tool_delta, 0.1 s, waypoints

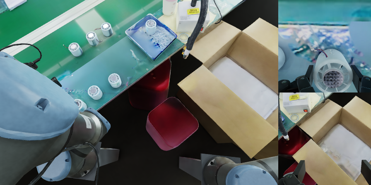R 403 338 269, 6 88 48, 99 -1 -11, 87. L -463 719 259, 0 100 0, 79 0 62, 61. Camera 763, -5 94 34, 100 6 0

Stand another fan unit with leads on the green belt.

R500500500500500500501 L500500495500500500459
